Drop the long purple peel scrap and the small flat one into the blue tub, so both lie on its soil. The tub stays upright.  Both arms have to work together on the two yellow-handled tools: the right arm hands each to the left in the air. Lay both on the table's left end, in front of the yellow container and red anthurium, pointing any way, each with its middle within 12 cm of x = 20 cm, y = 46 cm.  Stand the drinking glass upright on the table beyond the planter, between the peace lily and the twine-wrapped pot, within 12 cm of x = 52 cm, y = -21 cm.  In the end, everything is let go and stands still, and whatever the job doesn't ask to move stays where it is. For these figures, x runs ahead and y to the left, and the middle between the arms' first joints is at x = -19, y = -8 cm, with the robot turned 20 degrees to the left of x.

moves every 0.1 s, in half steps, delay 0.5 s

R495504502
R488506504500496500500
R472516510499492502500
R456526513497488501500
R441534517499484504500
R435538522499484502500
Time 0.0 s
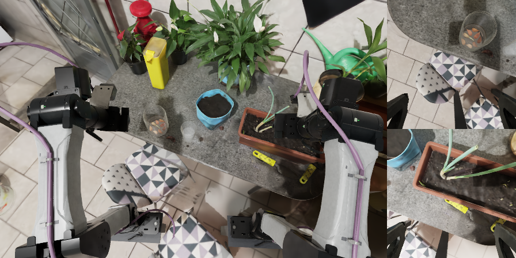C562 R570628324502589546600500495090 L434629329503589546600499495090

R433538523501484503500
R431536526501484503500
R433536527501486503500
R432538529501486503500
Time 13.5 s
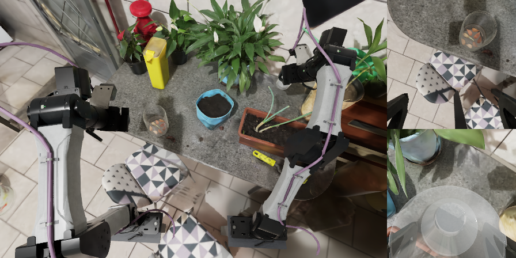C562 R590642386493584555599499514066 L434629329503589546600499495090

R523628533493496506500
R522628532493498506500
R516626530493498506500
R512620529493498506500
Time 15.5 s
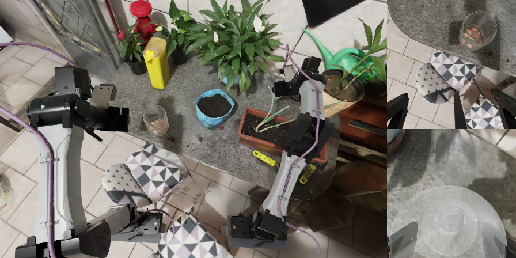C562 R600681402493584554599498515066 L434629329503589546600499495090

R493562486488498508500
R494558487489498506500
R494554487489498506500
R496542488491498505500
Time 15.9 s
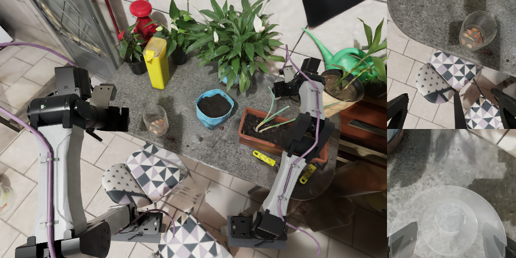C562 R600682403494583555599498515066 L434629329503589546600499495090

R497524492494498504500
R500502496
R501492498
R503490499
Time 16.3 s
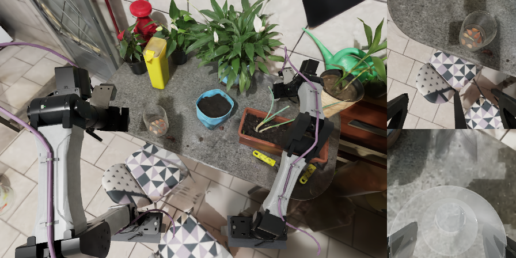C562 R600687402492585552599500515066 L434629329503589546600499495090

R500492500
R500492500
R499492502
R501492503
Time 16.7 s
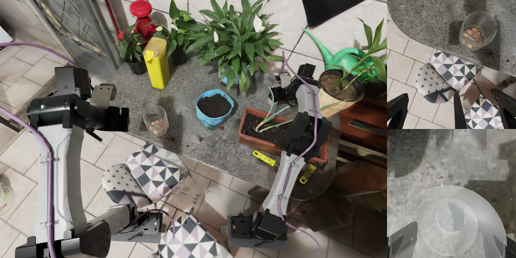C562 R599691401490586550599502516066 L434629329503589546600499495090

R501494503
R501496503
hold
hold
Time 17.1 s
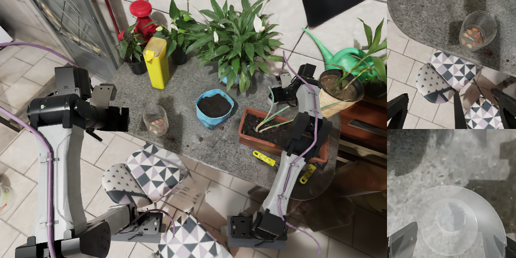C562 R599690400490586549599502516066 L434629329503589546600499495090

hold
hold
hold
R500502500500500500525
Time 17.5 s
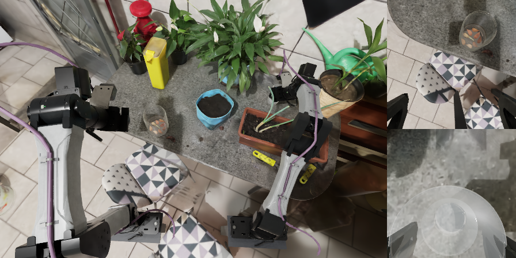C562 R599689401490586550599502516066 L434629329503589546600499495090

R500502500500500500525
R501504498500500500515
R500508496
R499510493
R499510493
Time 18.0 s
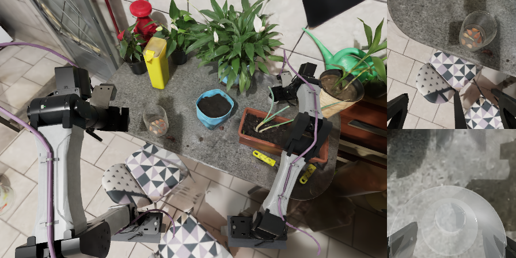C562 R599689401490586550599502516074 L434629329503589546600499495090

R499510493
R499510493
R500502489
R500492489
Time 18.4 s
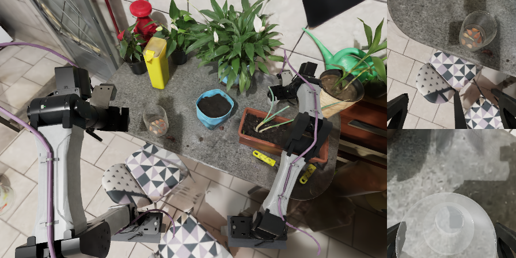C562 R599688402490585552599501516089 L434629329503589546600499495090

R504466484
R508440480
R507414471
R508392464503502497500
R499380459501508503500
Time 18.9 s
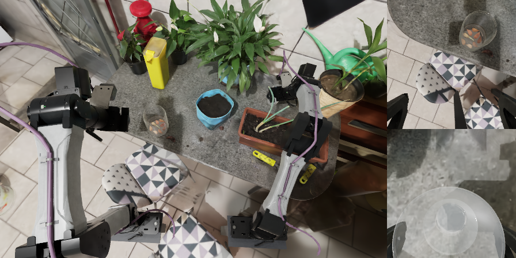C562 R599691400490586549599503516089 L434629329503589546600499495090

R493382454498514506500
R479390444492526514500
R471392437488536519500
R465390430487546523500
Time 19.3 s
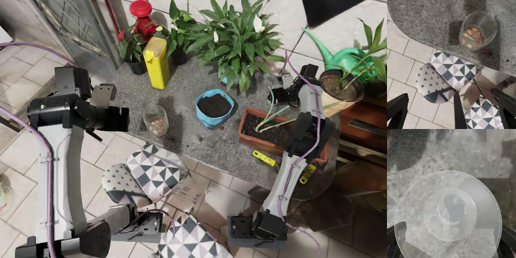C562 R600686397490587549599503515089 L434629329503589546600499495090

R461392426484550524500
R460398422484552524500
R457406420483552526500
R457412418486550525495
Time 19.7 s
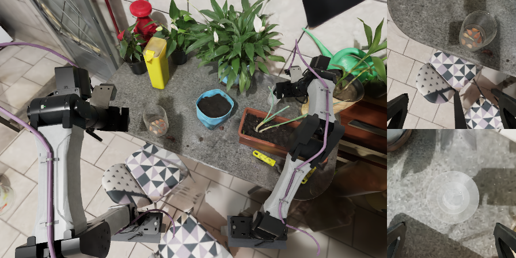C562 R599670391491586550600507507089 L434629329503589546600499495090

R461418415486550525495
R467428411487548523493
R472436413488546523500
R476446409488546523494
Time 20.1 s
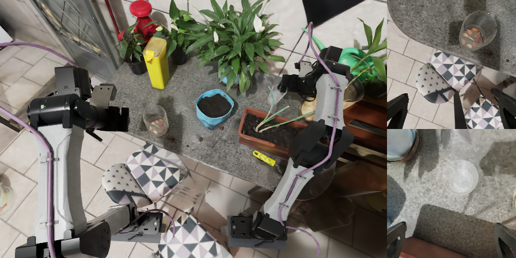C562 R596654382492588547597518484089 L434629329503589546600499495090

R483448409490546524500
R486454406490546524494
R493456405492546525500
R494468403493546527493
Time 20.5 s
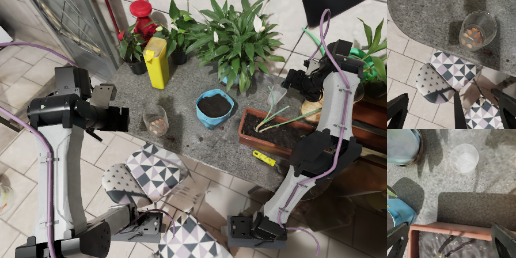C562 R591643371491589545589528463081 L434629329503589546600499495090

R492474402495546528495
R491488404495544528493
R490494408495544528495
R489510414493542527493
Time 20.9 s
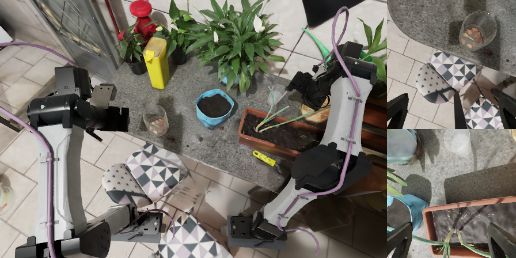C562 R589637359491589544575535444074 L434629329503589546600499495090

R489520420493542527495
R488530426494542526493
R491536432495540524495
R492538439496540522493
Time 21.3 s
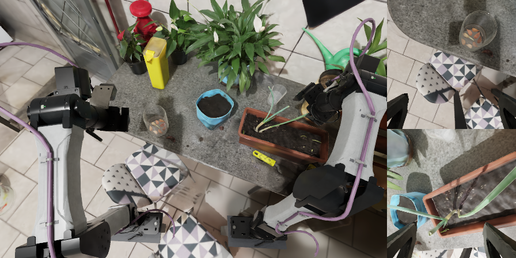C562 R590635344489589543556542429065 L434629329503589546600499495090

R493540441496540520495
R492546445496538520493
R491550447496538520500
R491552451497538518500
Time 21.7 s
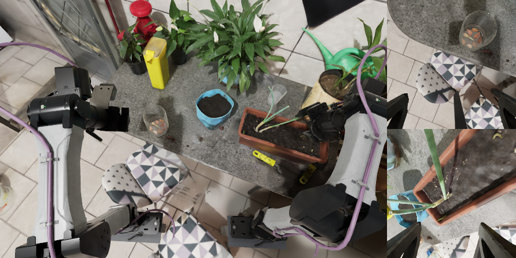C562 R588642330485590540534543416056 L434629329503589546600499495090

R493554454497538518500
R495558459498538516500
R495560464498538516500
R498564473498536516500
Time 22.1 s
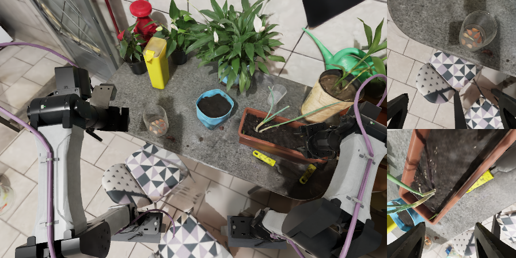C562 R587651320482590539512542410047 L434629329503589546600499495090

R499566480498536516500
R505570493499536514500
R506572500499536514500
R510566513501534513500
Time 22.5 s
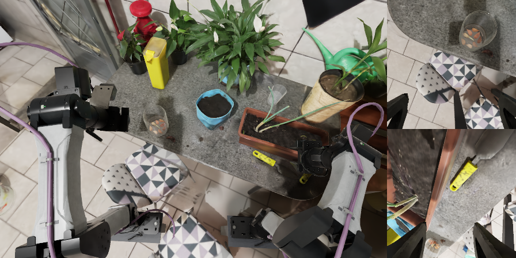C562 R586663311481590539491538408047 L434629329503589546600499495090

R514560519502530512500
R513550522501526509500
R512530518501520507500
R509524516502516505500
